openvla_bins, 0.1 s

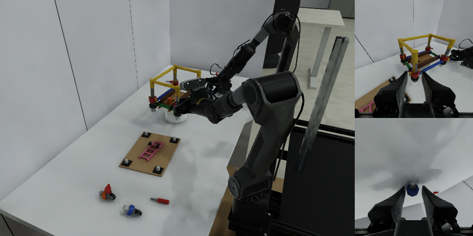R 167 -135 1345, -41 44 80, -91 -12 -40, 39. L 22 -58 969, -45 -17 88, 88 -26 40, 34. Camera 643, 0 -84 -55

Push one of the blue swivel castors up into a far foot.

129 127 126 128 128 128 100 128 128 128 128 128 128 89
